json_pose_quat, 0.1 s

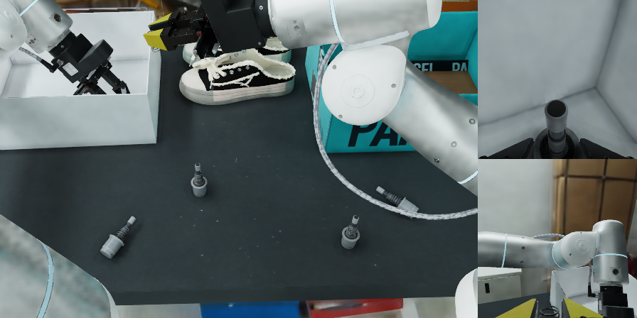R 679 158 370, 22 91 -34, 97 -23 0, 15. L 883 285 41, -21 -61 -76, -95 32 0, 31. Camera 57 43 813, 66 -1 -75, -1 -100 1
{"right": {"position": [0.679, 0.158, 0.370], "rotation": [0.356, -0.642, -0.508, -0.451], "gripper": 0.015}, "left": {"position": [0.883, 0.285, 0.041], "rotation": [0.279, 0.545, -0.764, 0.202], "gripper": 0.031}}

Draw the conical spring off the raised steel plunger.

{"right": {"gripper": 0.011}, "left": {"position": [0.883, 0.286, 0.033], "rotation": [0.278, 0.546, -0.763, 0.203], "gripper": 0.000}}
